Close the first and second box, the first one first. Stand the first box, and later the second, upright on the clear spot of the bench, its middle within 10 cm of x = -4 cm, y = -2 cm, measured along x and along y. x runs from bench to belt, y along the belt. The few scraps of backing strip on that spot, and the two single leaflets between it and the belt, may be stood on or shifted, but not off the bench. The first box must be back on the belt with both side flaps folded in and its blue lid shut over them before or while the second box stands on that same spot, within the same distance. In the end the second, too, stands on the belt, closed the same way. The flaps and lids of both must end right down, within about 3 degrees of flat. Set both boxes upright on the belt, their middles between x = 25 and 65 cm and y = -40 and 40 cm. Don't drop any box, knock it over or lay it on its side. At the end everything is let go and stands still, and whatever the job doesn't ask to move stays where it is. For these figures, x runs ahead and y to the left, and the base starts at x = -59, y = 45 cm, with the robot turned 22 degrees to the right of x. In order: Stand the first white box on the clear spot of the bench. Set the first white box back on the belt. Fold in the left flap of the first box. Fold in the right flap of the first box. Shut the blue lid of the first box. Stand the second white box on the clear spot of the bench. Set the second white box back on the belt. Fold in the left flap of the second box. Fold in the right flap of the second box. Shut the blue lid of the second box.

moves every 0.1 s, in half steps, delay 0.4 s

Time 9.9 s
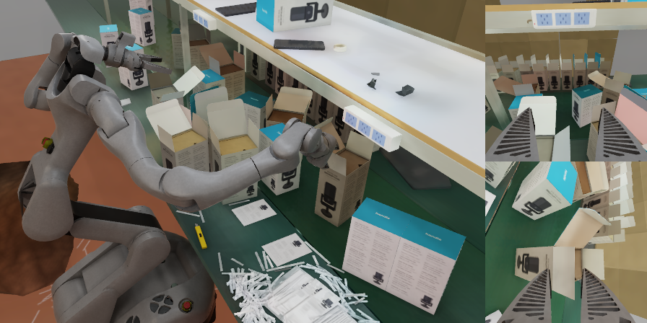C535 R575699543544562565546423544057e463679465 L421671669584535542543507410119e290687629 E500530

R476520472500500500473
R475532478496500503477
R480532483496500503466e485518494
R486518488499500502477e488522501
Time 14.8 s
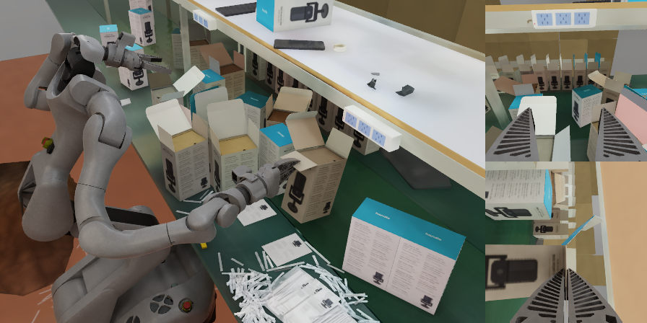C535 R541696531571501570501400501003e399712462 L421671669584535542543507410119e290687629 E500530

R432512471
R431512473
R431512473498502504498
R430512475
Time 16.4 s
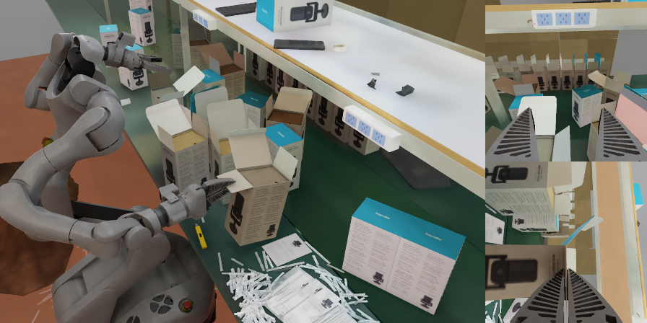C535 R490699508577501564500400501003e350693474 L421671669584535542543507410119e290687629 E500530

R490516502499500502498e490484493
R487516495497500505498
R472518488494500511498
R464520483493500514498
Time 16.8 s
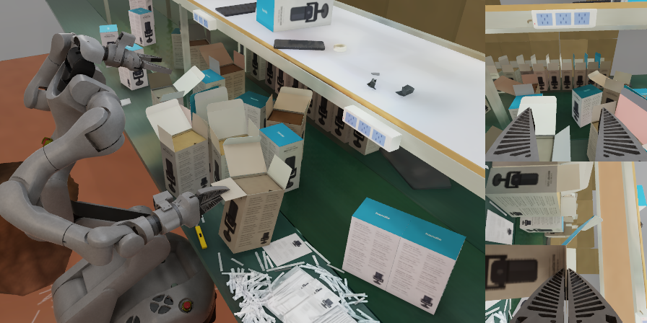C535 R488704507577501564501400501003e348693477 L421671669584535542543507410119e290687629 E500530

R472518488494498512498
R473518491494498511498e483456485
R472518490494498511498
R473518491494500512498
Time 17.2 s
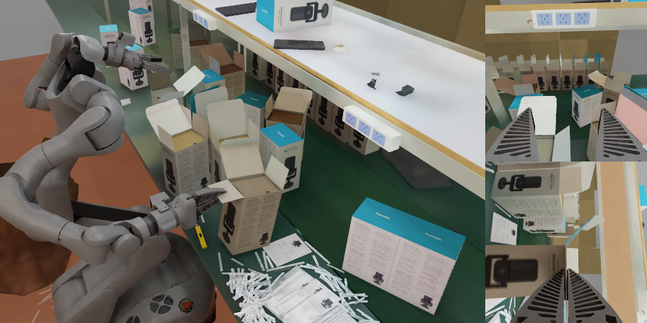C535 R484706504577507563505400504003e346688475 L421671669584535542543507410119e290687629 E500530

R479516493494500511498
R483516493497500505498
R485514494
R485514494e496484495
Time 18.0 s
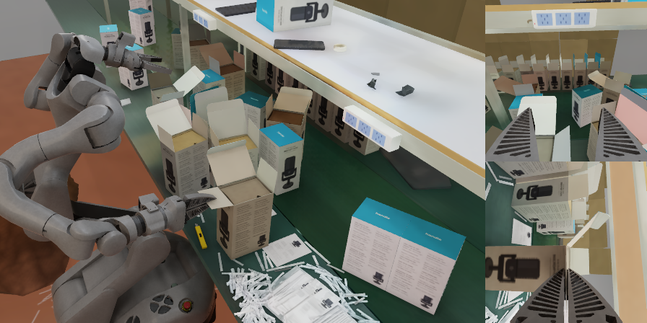C535 R477708501576514563512401508003e341678473 L421671669584535542543507410119e290687629 E500530

R492514498498500504540
R494514499498500504540e498490495
R493514501498498504527e498490495
R493518501497498505506
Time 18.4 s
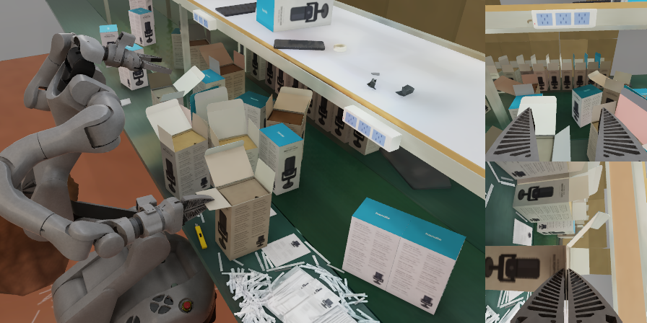C535 R476709500576514563512401508009e341676473 L421671669584535542543507410119e290687629 E500530

R494518499
R496512500
R497508501
R497506501
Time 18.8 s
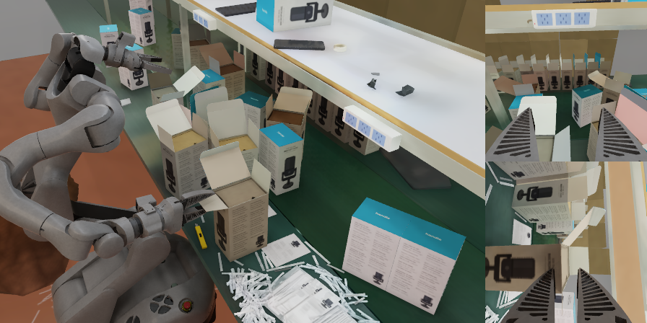C535 R476709500576515563513401508042e341675472 L421671669584535542543507410119e290687629 E500530

R497504501
hold
hold
hold
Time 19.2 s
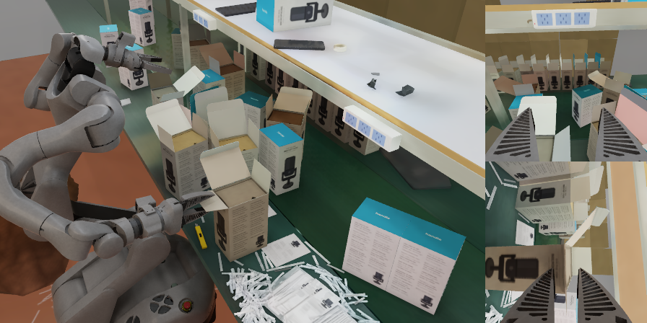C535 R475710500576516563514401508042e341675472 L421671669584535542543507410119e290687629 E500530

hold
R500500500500500500460
R502498501500500500460
R502498501500500500480
R502496501
R520486510504500493500
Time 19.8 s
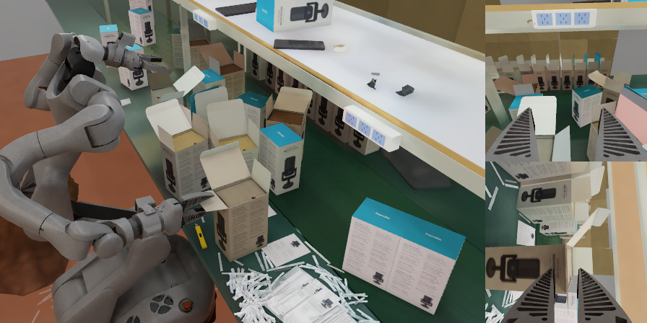C535 R475710500576516563514401508021e340674472 L421671669584535542543507410119e290687629 E500530

R538476522507500486500
R550472530509500482498
R549474528509500482498e523540494
R533482519506500488498e517524493
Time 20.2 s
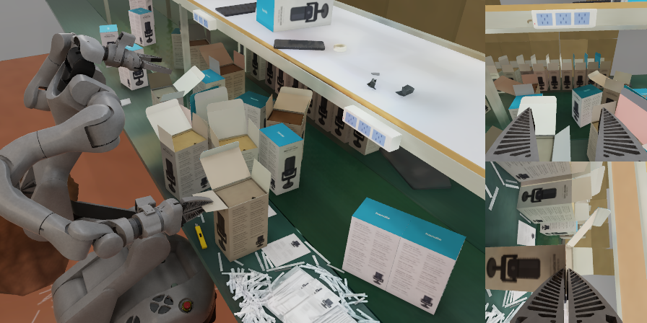C535 R476710501576516564514401508003e341676472 L421671669584535542543507410119e290687629 E500530

R523480512504500493498
R523472512505500494498
R516454508505500494498
R509440505503500495498
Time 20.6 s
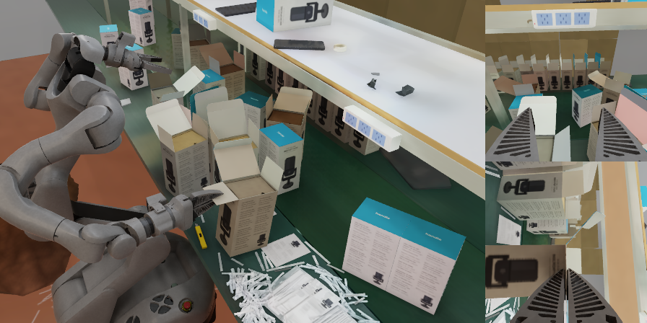C535 R484706506577505564504400503003e344682471 L421671669584535542543507410119e290687629 E500530

R504456500
R503480499
R504488497
R504486497
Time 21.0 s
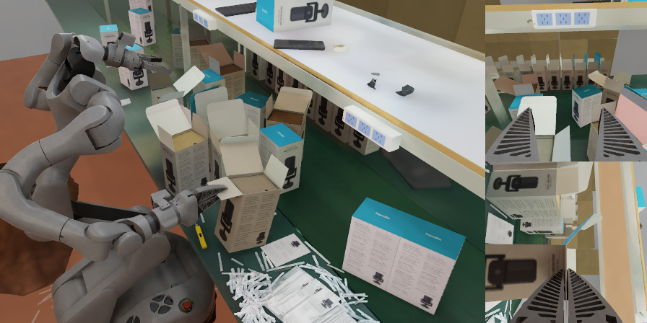C535 R486700507577502564501400502003e345683470 L421671669584535542543507410119e290687629 E500530

R504486497
R504486497
R503488499
R503492499
R503494499
hold
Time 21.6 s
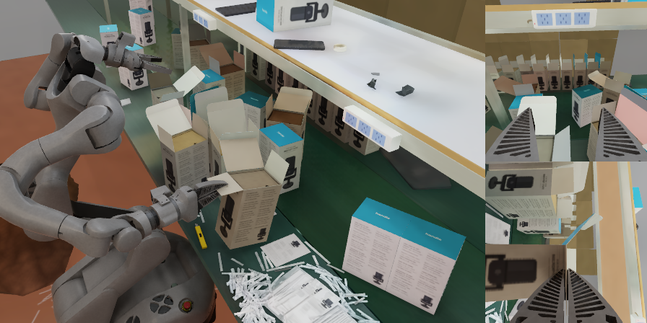C535 R486699507577502564501400502003e345681470 L421671669584535542543507410119e290687629 E500530

hold
hold
hold
R523498508500504500498
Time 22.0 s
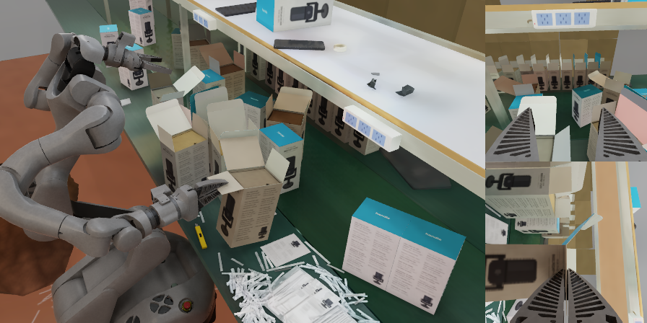C535 R487698507577501564500400501003e345682469 L421671669584535542543507410119e290687629 E500530

R548496516500508500498
R561496525503512499498
R566496525504512497498
R568494524502512496498
R571494524501510498498
R571494524499508497498
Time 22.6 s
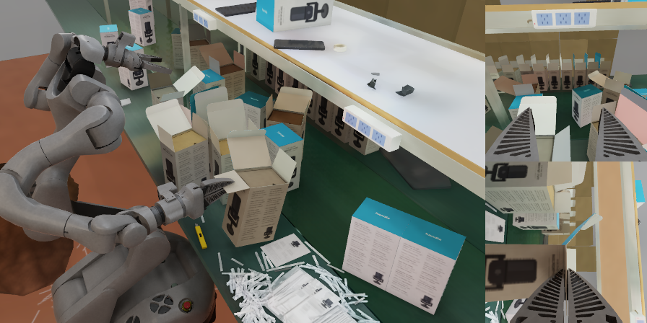C535 R496698510581501559501400501003e348686470 L421671669584535542543507410119e290687629 E500530

R572496522499506497498
R571496519
R573498516501502498498
R575498512
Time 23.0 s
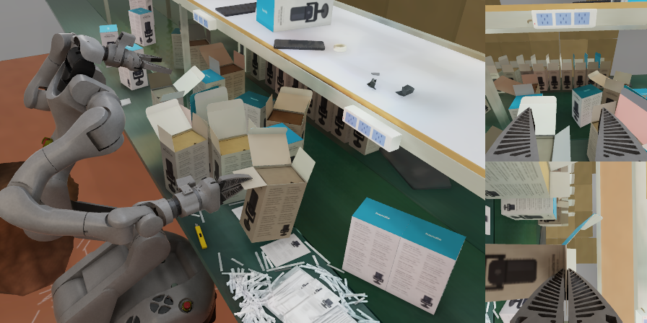C535 R509697513585500553500400500003e353694471 L421671669584535542543507410119e290687629 E500530

R574496509
R575498507
R575498507
R574498505e580520476
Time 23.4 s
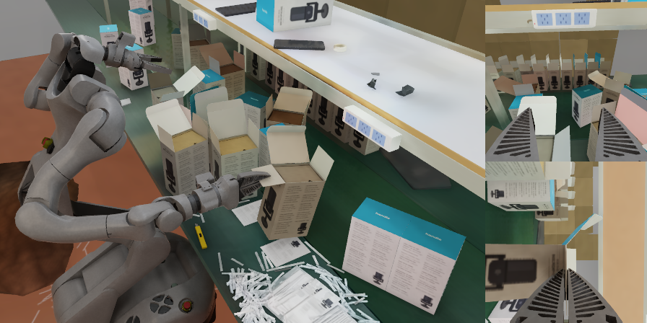C535 R523697515586500551500400500003e365704469 L421671669584535542543507410119e290687629 E500530

R574496505498498499498e582516477
R574498505
R574498505499496497498
R576498501
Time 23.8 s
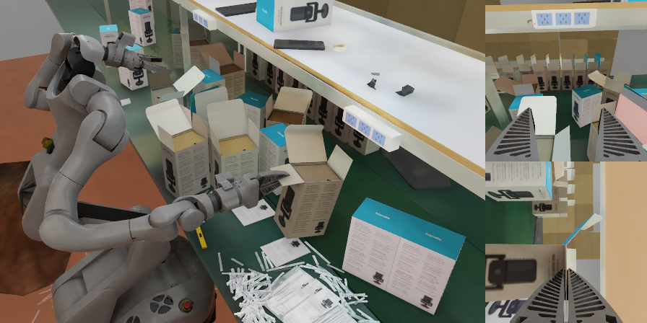C535 R538697516586499551500400499003e380710465 L421671669584535542543507410119e290687629 E500530

R574496505
R573496507
R572498504498496499498
R566508498
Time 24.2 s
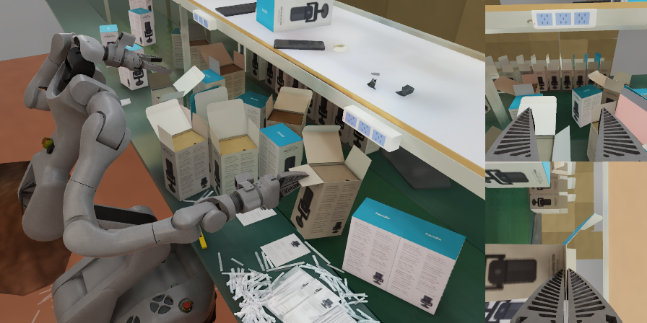C535 R553698515585499552499400499003e396712463 L421671669584535542543507410119e290687629 E500530

R560518497
R538528500
R518530500
R504526505
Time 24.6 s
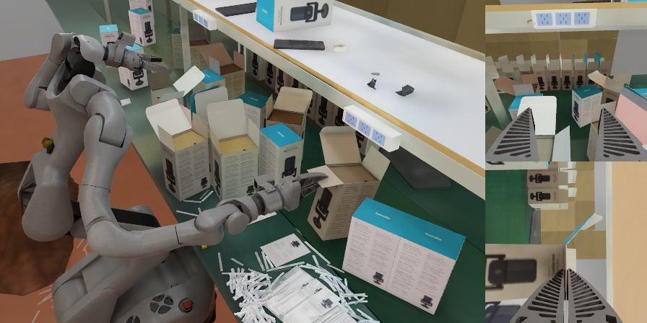C535 R567699515585499553499400499003e409713462 L421671669584535542543507410119e290687629 E500530

R500522504
R495514502
R487512500498498504498
R466520491493498514498e470484475
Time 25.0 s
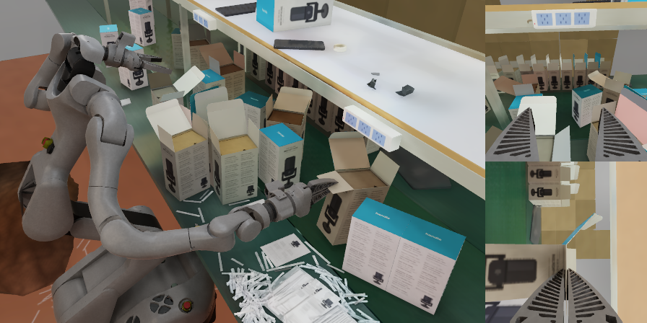C535 R572705514585499553499400499003e415713463 L421671669584535542543507410119e290687629 E500530

R447526484491500522498
R446532483491500518498
R450532483494500512498
R472524490496500507523
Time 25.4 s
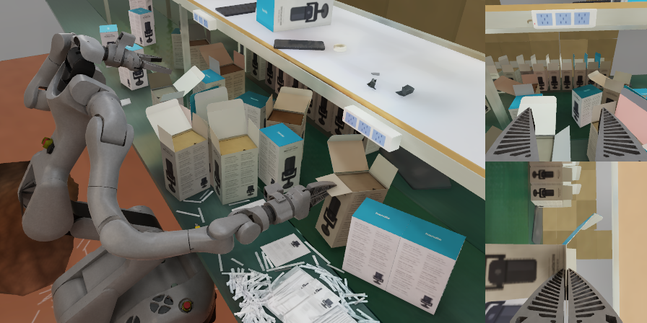C535 R569706513584502554503400500003e413712462 L421671669584535542543507410119e290687629 E500530

R488516496498498504523
R498508499496500503538
R498508499495502504525
R502492501491508509535
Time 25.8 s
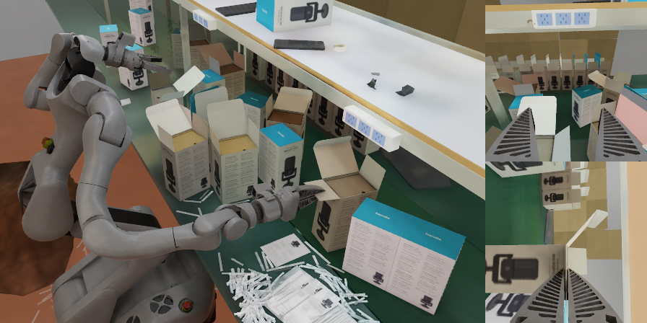C535 R561709511584511553511401504009e406710458 L421671669584535542543507410119e290687629 E500530

R506478501489514512525
R507466504489516512538
R507462504488516514528
R509460505490516515537
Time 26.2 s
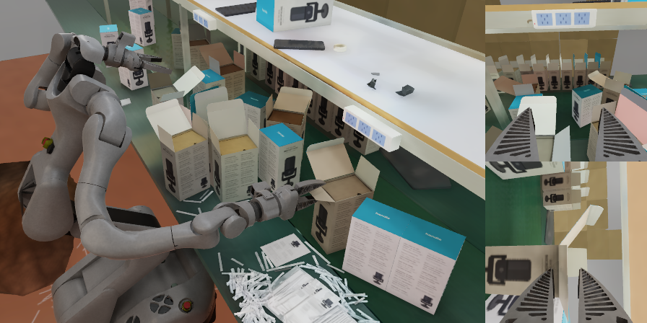C535 R561707511585514551513401506058e406709458 L421671669584535542543507410119e290687629 E500530

R511460506491514513526
R507476504495508506512
R503492504
R501510498
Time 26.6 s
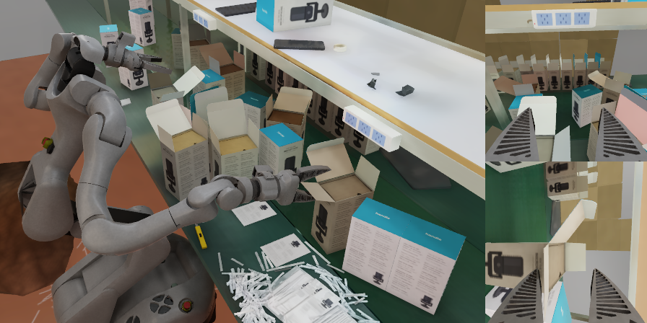C535 R563700512588526540524404510107e408708457 L421671669584535542543507410119e290687629 E500530

R501510498
R501510498
R500510496
R500508496
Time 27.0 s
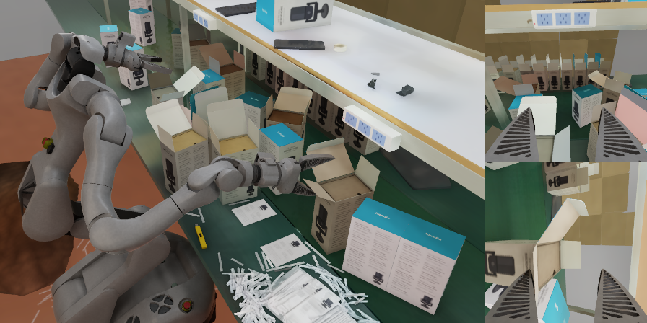C535 R564695512588529537527404510119e413707456 L421671669584535542543507410119e290687629 E500530

R502506496
R501504498
hold
hold
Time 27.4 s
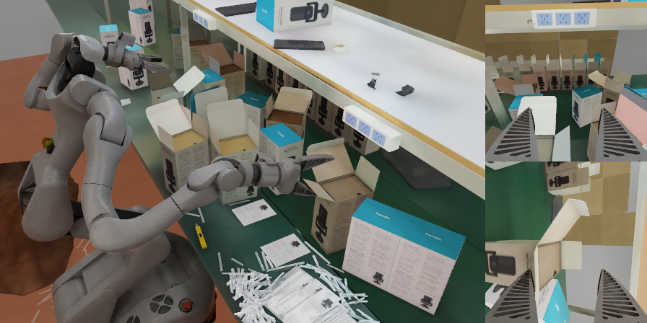C535 R564696512588529536527404511119e413707456 L421671669584535542543507410119e290687629 E500530

hold
R504472505
R511444508
R530432516
R544440523
R555470524
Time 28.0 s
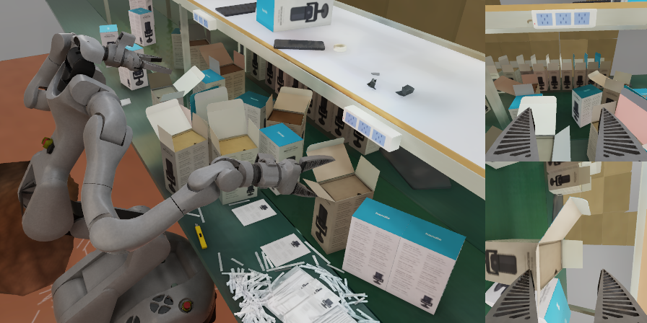C535 R564694512588531536528405512119e416706456 L421671669584535542543507410119e290687629 E500530

R560490524
R553514519
R547526513
R537540510
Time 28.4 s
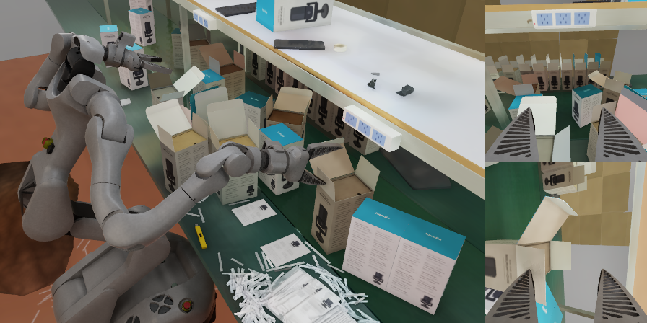C535 R571687516588530536528405512119e425704456 L421671669584535542543507410119e290687629 E500530

R532544508
R542486511
R552426513498502499500
R561398516
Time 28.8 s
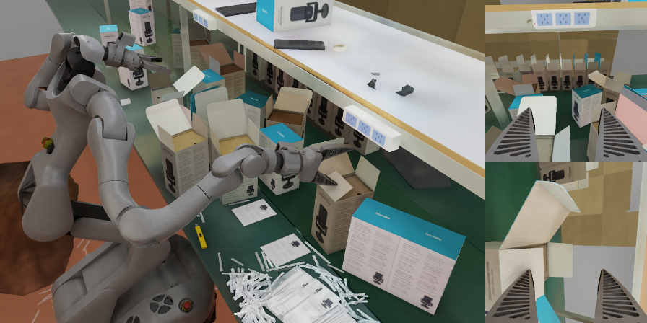C535 R581694520588530536528405511119e433702458 L421671669584535542543507410119e290687629 E500530

R563394517
R565404514501502498500
R565414514e572438517
R565432514
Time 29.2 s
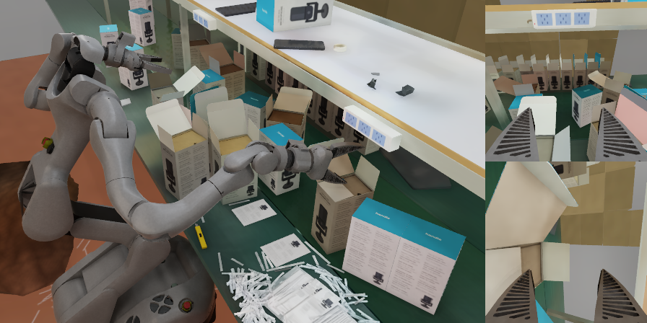C535 R590688523588532535529405512119e443697460 L421671669584535542543507410119e290687629 E500530

R567446514503502495500
R565462518
R565468522
R564482524
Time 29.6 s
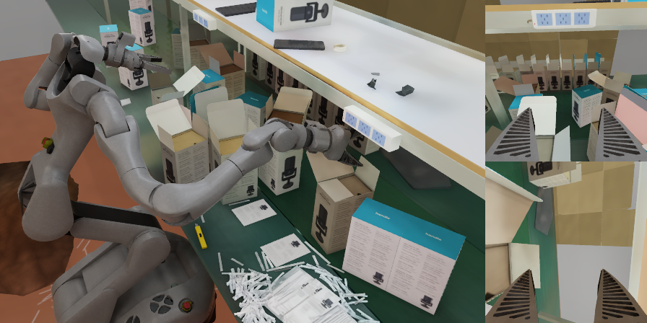C535 R602677527588533535530406513119e457688464 L421671669584535542543507410119e290687629 E500530

R561490525
R548514520
R536532517
R508542506
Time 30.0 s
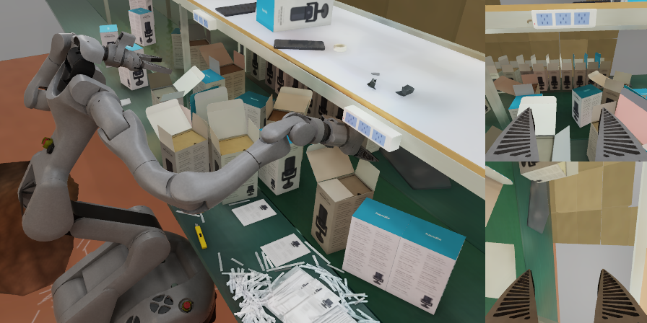C535 R615676531588532534530405513119e466685472 L421671669584535542543507410119e290687629 E500530

R485538499
R465530489
R453520482
R448516479
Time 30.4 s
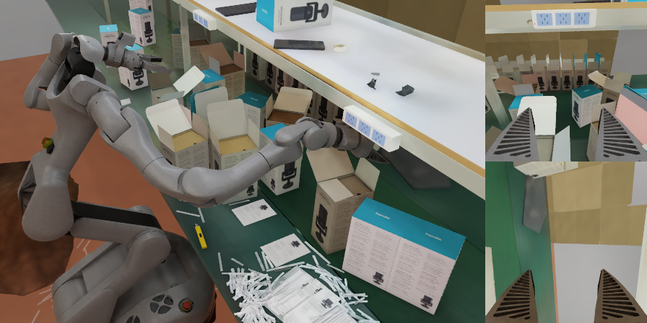C535 R622682534589530535528405512119e468687476 L421671669584535542543507410119e290687629 E500530

R447524481
R443530479e455514461
R440534478e449518464
R439550479
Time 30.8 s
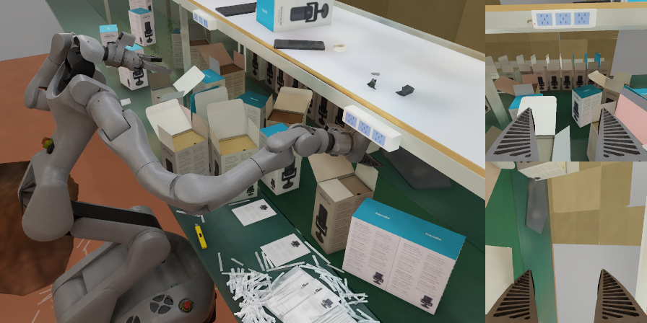C535 R614682531589529535527404511119e462689471 L421671669584535542543507410119e290687629 E500530

R439558482
R449562485
R459564488
R474552493
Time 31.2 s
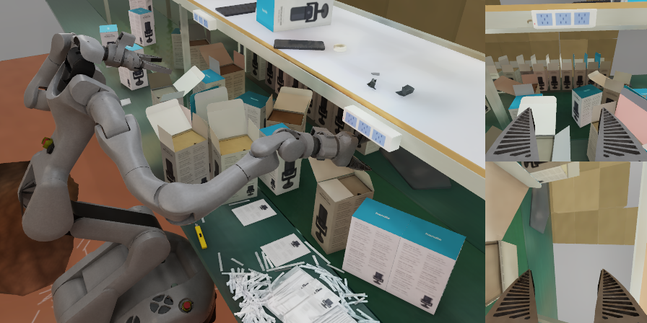C535 R603684526589529535527404511119e453691463 L421671669584535542543507410119e290687629 E500530

R484540496
R474500498
R460470499
R456460502
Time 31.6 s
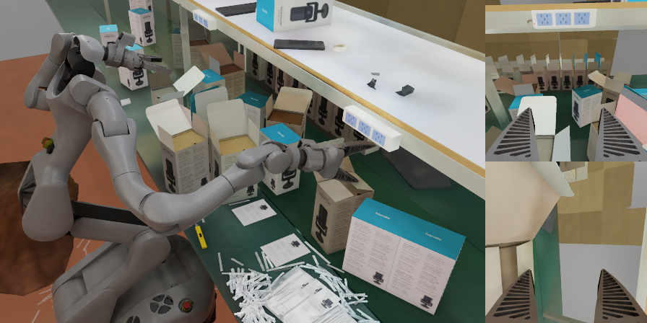C535 R595695524589530535528405512119e444695459 L421671669584535542543507410119e290687629 E500530

R459458501
R477476501
R492498503
R498504499
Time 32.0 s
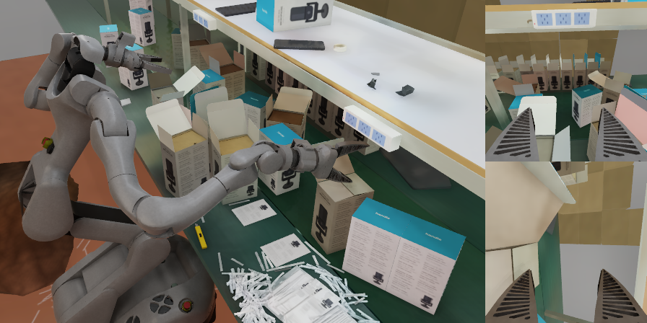C535 R589689524589530535528405511119e442696457 L421671669584535542543507410119e290687629 E500530

R498504499
R498504499
hold
hold
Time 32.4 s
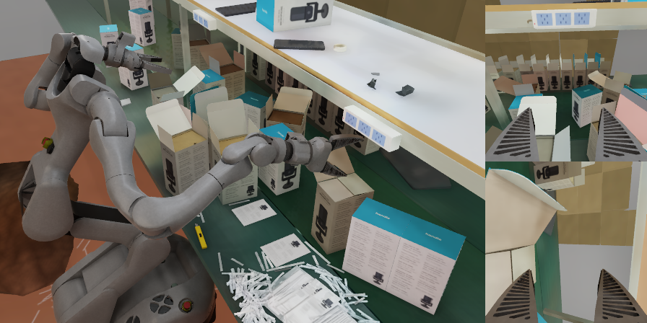C535 R586686524589530535528405512119e440695456 L421671669584535542543507410119e290687629 E500530

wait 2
R478508504498500504500
R455516508496500507500
R443520511495500509500
R438518511495500509500
R438516511495500509500
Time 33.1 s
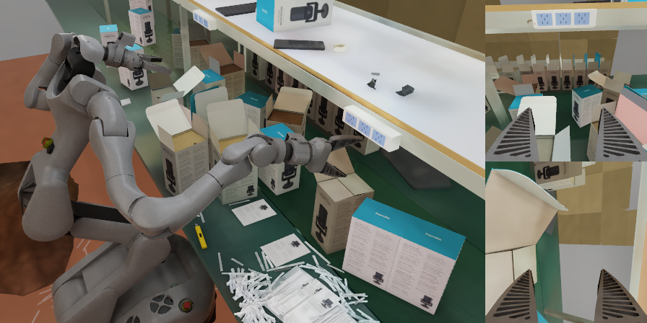C535 R585686524588531535529405512119e439695456 L421671669584535542543507410119e290687629 E500530

R438514511497500510500
R439510518498500508500
R442508524497500505500
R454504537
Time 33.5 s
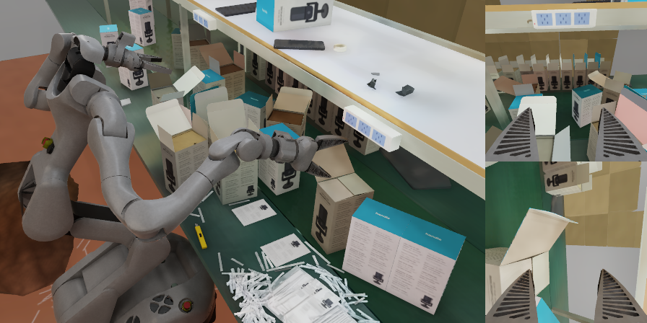C535 R572690527586538534535408515119e435696454 L421671669584535542543507410119e290687629 E500530

R462500548498500504500
R469506556
R478502559
R512488542
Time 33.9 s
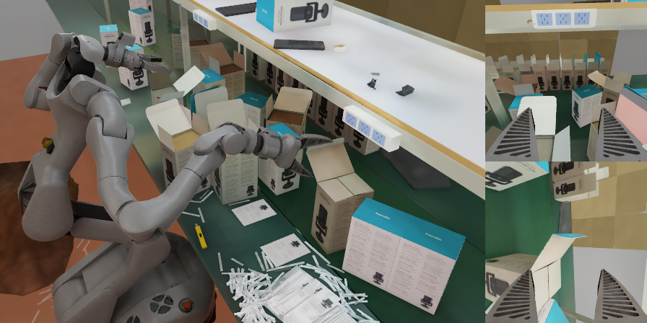C535 R561692532584542534539409516119e434696453 L421671669584535542543507410119e290687629 E500530

R545470526
R559480517
R559492517
R547472500
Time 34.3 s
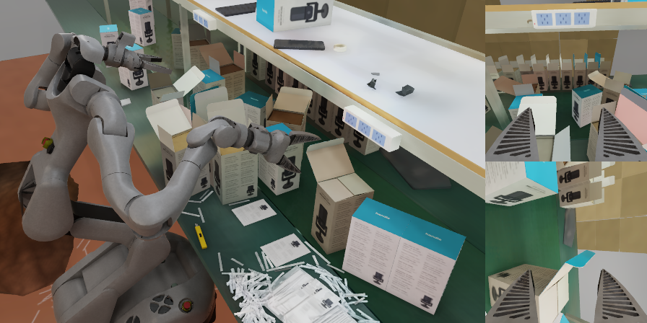C535 R556695543583545534542411517119e439692454 L421671669584535542543507410119e290687629 E500530

R535442480
R529446470
R527460465e503510508
R528474456e496518507
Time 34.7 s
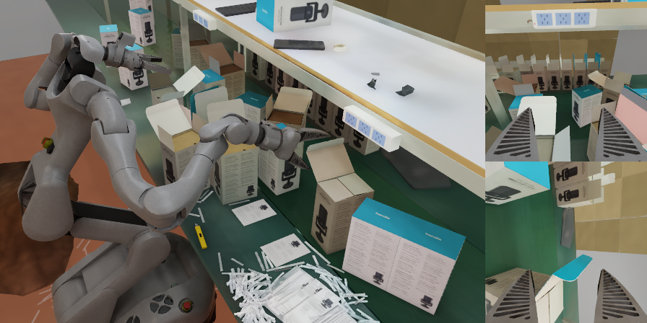C535 R566693545583544533541410516119e446689456 L421671669584535542543507410119e290687629 E500530

R533474450
R533492445
R529508445
R528522447
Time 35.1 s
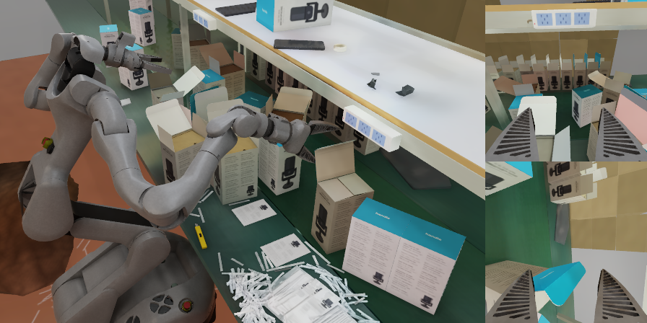C535 R573682536584543533540410516119e447689457 L421671669584535542543507410119e290687629 E500530

R527530449
R523538456
R520544461
R518546469
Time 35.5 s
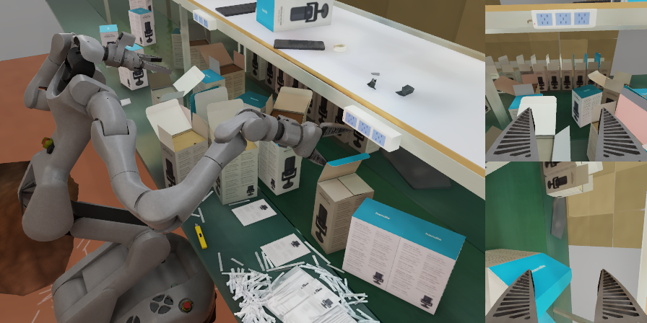C535 R579683525584543533540410516119e445691457 L421671669584535542543507410119e290687629 E500530

R516546474
R511544483
R509546491
R505530496
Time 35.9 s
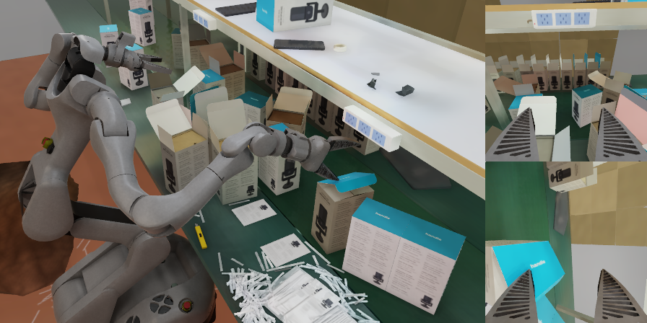C535 R583689518584543534541410516119e442694457 L421671669584535542543507410119e290687629 E500530

R502516496
R492482498
R482452500
R478440502
